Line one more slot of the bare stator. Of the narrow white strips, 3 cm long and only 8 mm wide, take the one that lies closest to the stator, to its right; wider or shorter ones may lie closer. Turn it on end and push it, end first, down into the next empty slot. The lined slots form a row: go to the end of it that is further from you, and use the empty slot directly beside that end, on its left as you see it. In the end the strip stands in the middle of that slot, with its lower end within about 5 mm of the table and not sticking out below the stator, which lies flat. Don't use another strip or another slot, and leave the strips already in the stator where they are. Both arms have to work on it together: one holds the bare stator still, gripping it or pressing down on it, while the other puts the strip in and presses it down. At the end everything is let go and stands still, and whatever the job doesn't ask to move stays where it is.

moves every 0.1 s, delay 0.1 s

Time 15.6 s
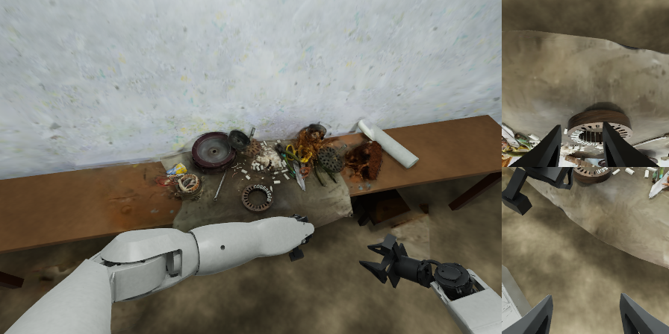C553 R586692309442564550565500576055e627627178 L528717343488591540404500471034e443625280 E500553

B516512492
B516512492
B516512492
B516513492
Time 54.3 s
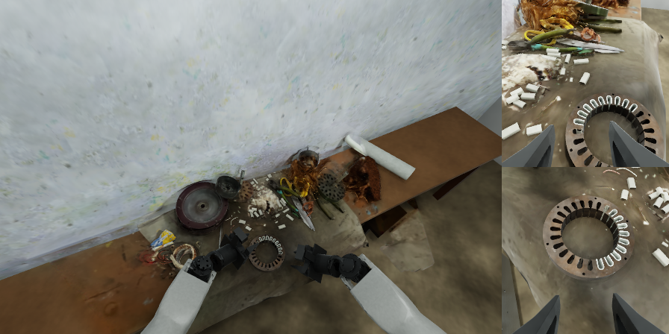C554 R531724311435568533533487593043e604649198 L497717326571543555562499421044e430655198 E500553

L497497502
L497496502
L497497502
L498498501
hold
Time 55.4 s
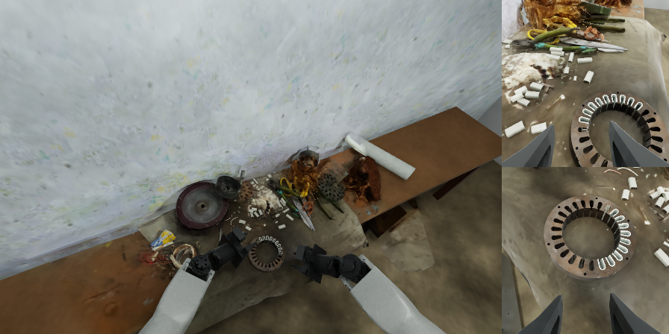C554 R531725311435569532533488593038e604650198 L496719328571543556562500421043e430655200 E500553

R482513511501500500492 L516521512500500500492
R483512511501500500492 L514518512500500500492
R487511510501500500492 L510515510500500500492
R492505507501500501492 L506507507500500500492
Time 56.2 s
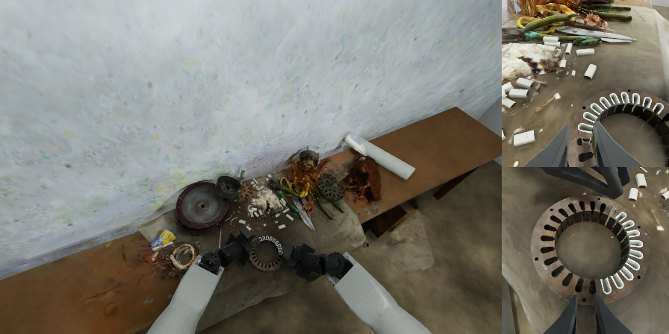C554 R524734314435568532533488594013e596653204 L501730333571543555562499421021e437657209 E500553

R496507504501500500495 L505506503
R497505503500500500495 L504504503
R498505502500500500495 L504505502
R498505502 L503506501
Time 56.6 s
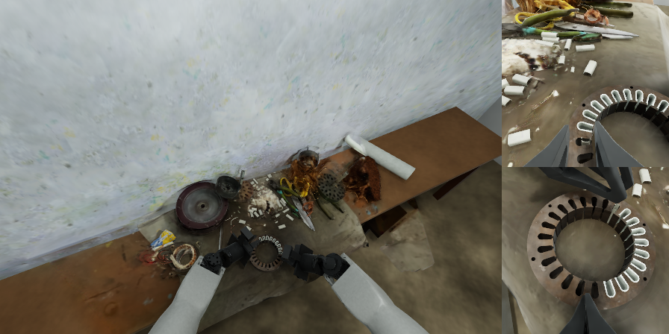C554 R523736315435568532533488593000e595653205 L502733333571543555562499421021e438657210 E500553

R498504502 L503504501
R497502502 L503501501
R497500503501500500506 L504499501
R498500503 L504499501
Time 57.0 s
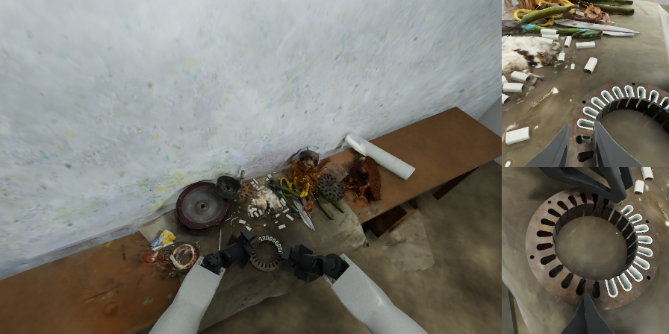C554 R523738315435569532534488593000e594654205 L502734333571543555562499421021e439657211 E500553

R498500502 L503499501
R498500501 L503500501
R498499502 L501500501
hold
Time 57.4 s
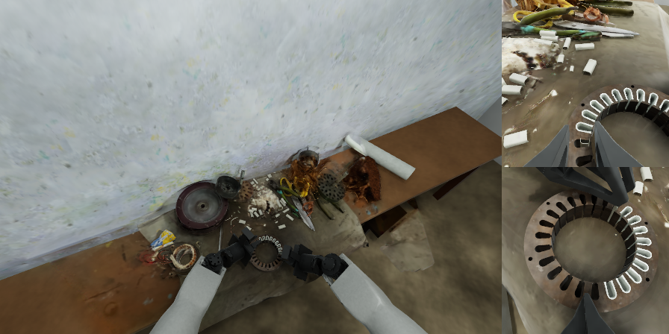C554 R523738315435568532534488593000e594654206 L503734334571543555562499421021e439657211 E500553

hold
hold
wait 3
R501502499
R501502499
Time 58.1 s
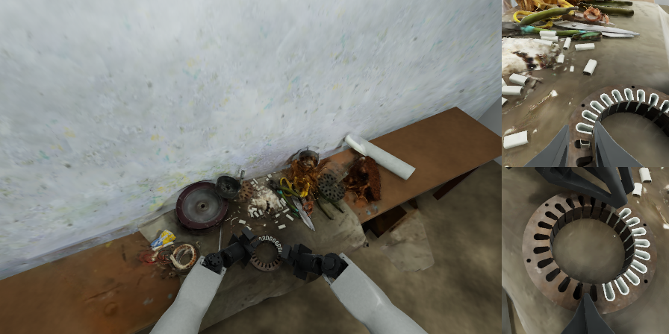C554 R523737316435568533534487593000e594654206 L503734334571543555562499421021e439657211 E500553

hold
hold
R504505497
R504506496
R504506497
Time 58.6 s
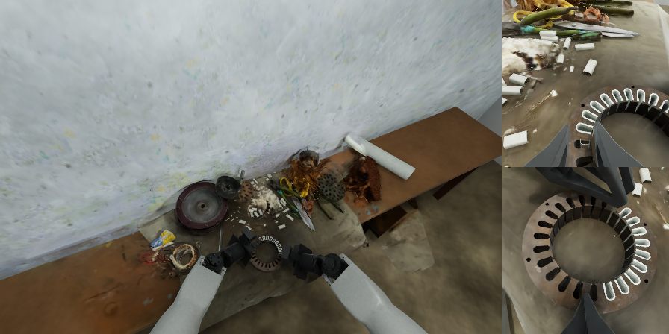C554 R523738316434568533533487593000e594654206 L503734334571543555562499421021e439657211 E500553

R504506497
R505506497
R505506497
R505506497
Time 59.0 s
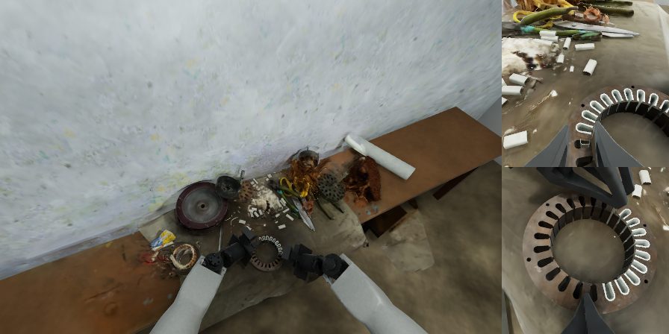C554 R523738316433567533533487593000e594654206 L503734334571543555562499421021e439657211 E500553

R505507497
R505507497
R505507497
R505507497
R505507497
R505508496
R506508496
R506508496
R506508496
R506508496 L500503500
R506508496 L499506499
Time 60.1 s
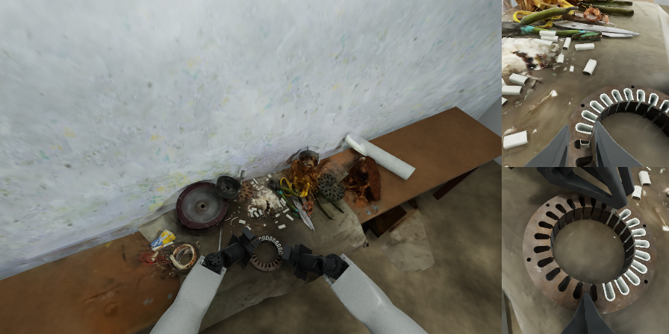C554 R523738316433566533533486593000e594654206 L503734334571543555562499421021e439657211 E500553

R506508496 L499506499
R505508496 L500504501
R505509496 L500502502
R506509496
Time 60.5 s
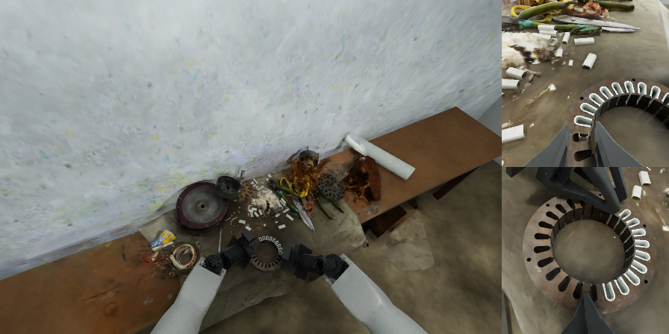C554 R523738316433566533533486593000e594654206 L502736333571543555562499421021e440657212 E500553

R506509496
R507509496
R506509496
R506509496
R506509496
R507509496
R506509496 L500500500500500500495
R507509496 L500500500500500500495
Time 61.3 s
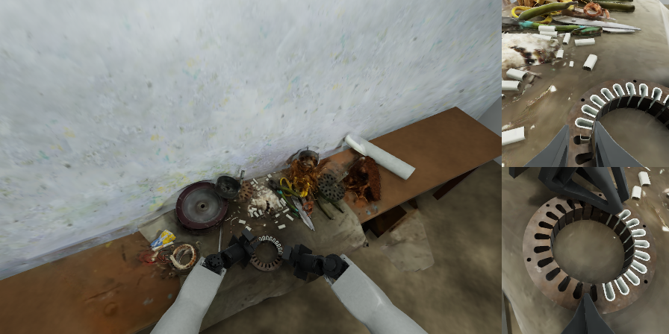C554 R523738316433566533533486593000e594654206 L503736333571543555562499421018e440657212 E500553

R507509496 L500500500500500500494
R507509496
R506509496
R506509496
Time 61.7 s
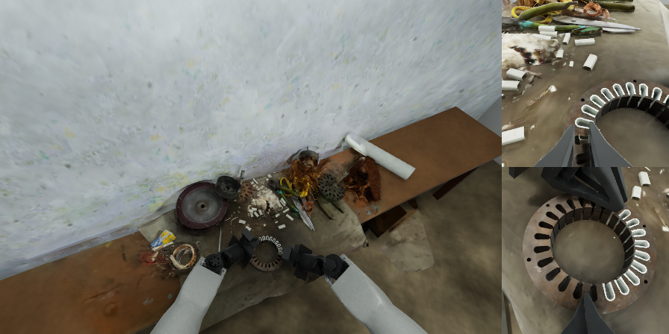C554 R523738316433566533533486593000e594654206 L503736333571543555562499421012e440657212 E500553

R506509496
R507509496
R507509496 L500500500500500500495
R506509496 L500500500500500500495
R506509496
R506509496
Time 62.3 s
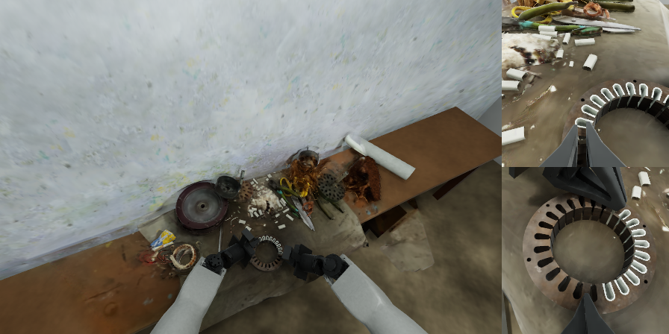C554 R523738316433566533533486593000e594654206 L503736333571543555562499421007e440657212 E500553

R507509496
R507509496
R507509496
R506509496
R506509496
R506509496
R507509496
R507509496
R506509496
R506509496
R507509496 L500499500500500500495
R507509496 L500498499500500500495
R506509496 L500497499500500500495
R506509496 L499496500500500500506
R506509496 L499497500
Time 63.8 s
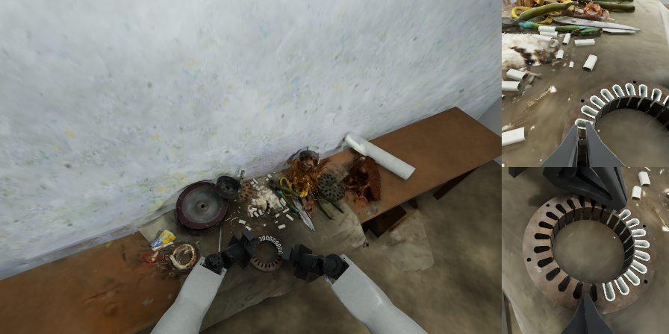C554 R523738316433566533533486593000e594654206 L503736333571543556562499421007e440657212 E500553

R507509496 L500498500
R507509496
R507509496
R506509496
R506509496
R506509496
R507509496
R507509496 L499500501
R506509496 L498500502
R506509496 L498502502
R507509496 L499504501
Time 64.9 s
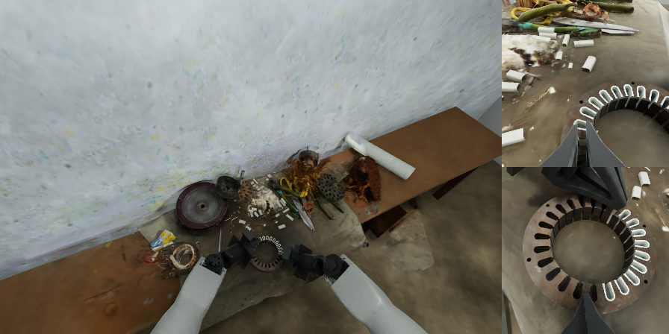C554 R523738316433566533533486593000e594654206 L503736333571543555561499421007e440657212 E500553

R507509495 L499503502
R506509496 L499502502
R506509496 L499502501
R506509496 L499502501
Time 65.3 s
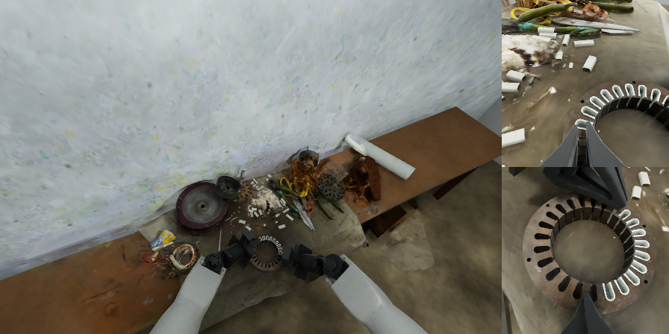C554 R523738316433566533533486593000e594654206 L503736334572543555561499421007e440657212 E500553

R506509496 L499502501
R506509496
R507509496
R507509496
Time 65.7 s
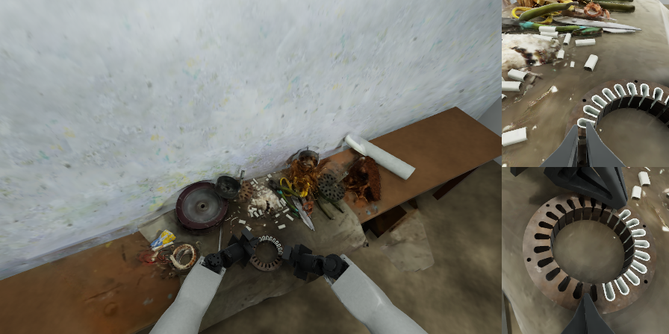C554 R523738316433566533533486593000e594654206 L502736334571543555561499421007e440657213 E500553

R507509496
R506509496
R506509496
R506509496 L500499500500500500516
R507509496 L500499500500500500516
R507509496 L500500499500500500510
R506509496
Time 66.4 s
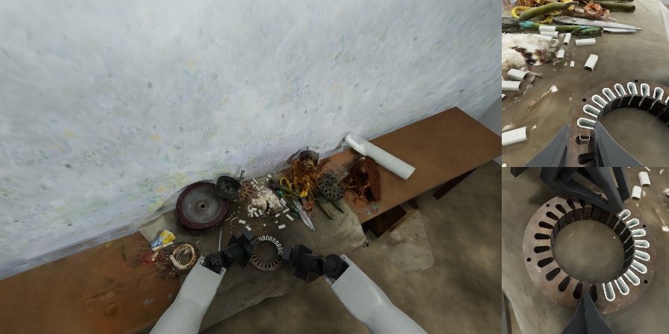C554 R523738316433566533533486593000e594654206 L502736334571543555561499421022e440657213 E500553

R506509496
R506509496
R507509496 L500497500
R507509496 L500494500
R507505496 L500489500
R506500496 L499486499
R506493495498501498514 L496483498
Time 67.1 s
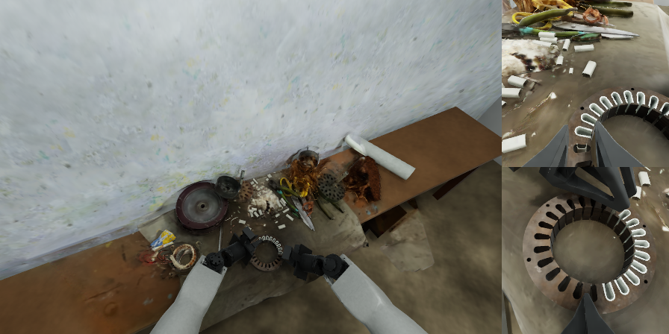C554 R523738316433567533533487593000e594654205 L504733334572543555561499421022e439657211 E500553

R505485495499500499506 L493483496
R509479494499500499511 L491483493500500500508
R511474496500500500508 L489483491500500500508
R515476494500500500527 L486481488500500501514
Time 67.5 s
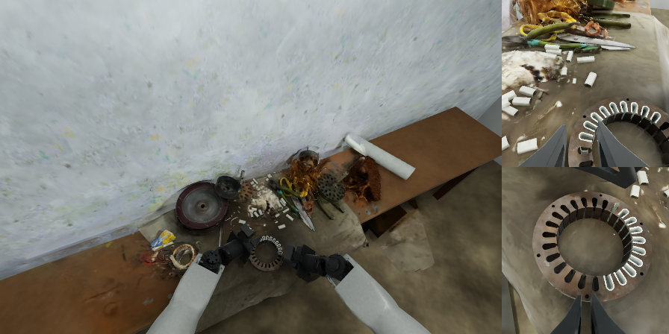C554 R525732314435568533534487593010e597652203 L502725333571542556562500421027e436656207 E500553

R518480492500500499522 L483479486500500501510
R513488492499499499522 L487485488500500500511
R508494494499500500512 L491494491499500500507
R505496497500500500507 L495497494
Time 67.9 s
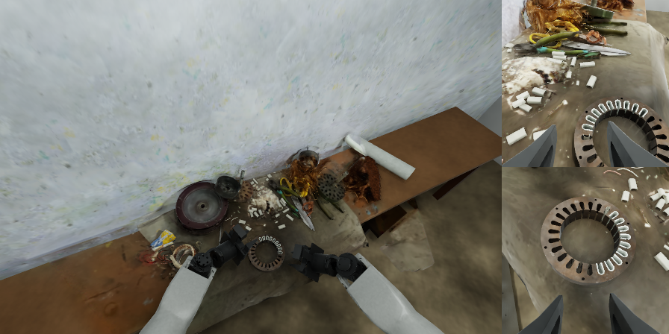C554 R530726312435569532533487594040e603650199 L496718330571542557562500422043e431655201 E500553

R504496497 L496496495
R503495497 L496495495
R503496498 L495497497
R503498498 L496499498
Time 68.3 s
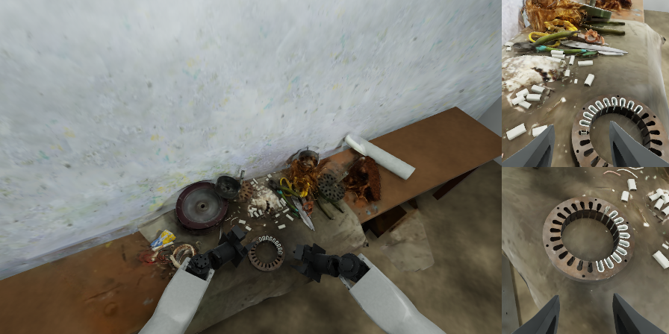C554 R531724311435568533533487594044e604650198 L495717328571542556562499422045e430655199 E500553

R502499499 L498500499
hold
R502499499 L498501499
L498501499
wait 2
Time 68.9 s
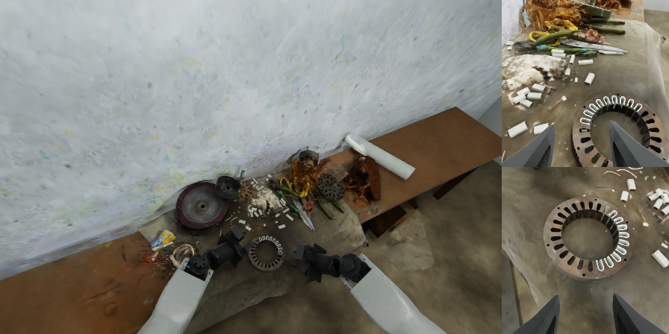C554 R531724311435568533533487593044e605649198 L495716328571542556562499422045e429655199 E500553

hold
hold
hold
hold
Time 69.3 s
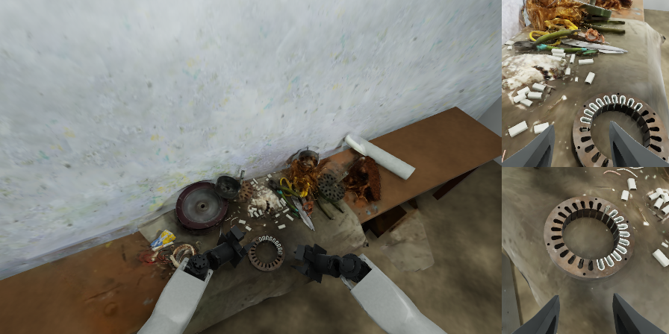C554 R531724311435569532533487594044e605649198 L495716328571543556562499422045e429655199 E500553

hold
hold
hold
hold
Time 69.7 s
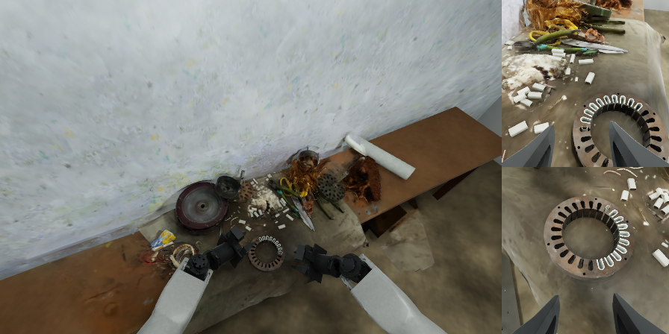C554 R531724311435569532533487594044e605649198 L495716328571543556562499422045e429655199 E500553

hold
hold
hold
hold
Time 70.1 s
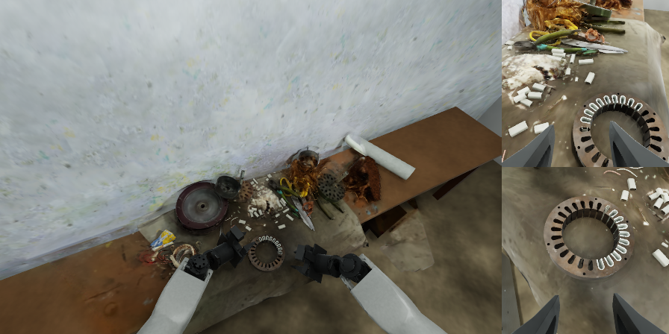C554 R531724311435569532533487594044e605649198 L495716328571543556562499422045e429655199 E500553

done
